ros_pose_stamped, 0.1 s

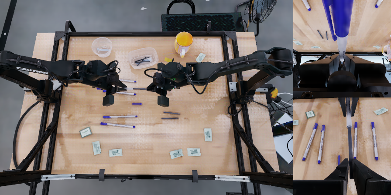R -2 -21 151, 0 78 -63, 100 -1 -1, 5. L -2 87 153, 0 -75 -66, 100 -1 0, 8. Camera -309 -17 972, 31 1 -95, 1 -100 -1
right_pose: {position: {x: -0.0023, y: -0.0215, z: 0.1507}, orientation: {x: -0.641, y: -0.635, z: -0.304, w: 0.306}}
right_gripper: {position: 0.0046}
left_pose: {position: {x: -0.0018, y: 0.0871, z: 0.1528}, orientation: {x: 0.645, y: 0.641, z: -0.294, w: 0.293}}
left_gripper: {position: 0.0081}

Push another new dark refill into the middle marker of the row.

right_pose: {position: {x: -0.0023, y: -0.0175, z: 0.1508}, orientation: {x: -0.642, y: -0.632, z: -0.307, w: 0.307}}
right_gripper: {position: 0.0000}
left_pose: {position: {x: -0.0015, y: 0.0867, z: 0.1532}, orientation: {x: 0.647, y: 0.639, z: -0.295, w: 0.294}}
left_gripper: {position: 0.0000}
